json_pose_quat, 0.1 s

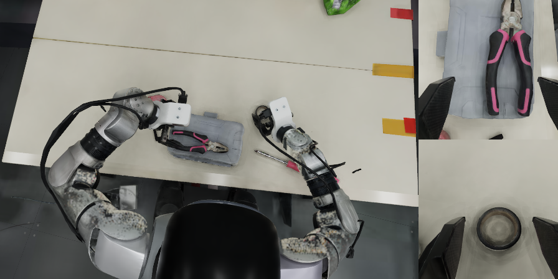R 352 -110 27, 66 43 -62, 53 -84 -1, 60. L 249 101 100, -2 -58 -81, -100 -1 4, 74. Camera 96 16 755, 21 2 -98, 14 -99 1
{"right": {"position": [0.352, -0.110, 0.027], "rotation": [0.127, -0.865, -0.248, -0.418], "gripper": 0.060}, "left": {"position": [0.249, 0.101, 0.100], "rotation": [0.229, 0.682, -0.664, 0.205], "gripper": 0.074}}

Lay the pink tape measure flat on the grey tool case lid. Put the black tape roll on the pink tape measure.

{"right": {"position": [0.352, -0.110, 0.012], "rotation": [0.125, -0.864, -0.254, -0.416]}, "left": {"position": [0.276, 0.131, 0.107], "rotation": [0.184, 0.746, -0.620, 0.157]}}
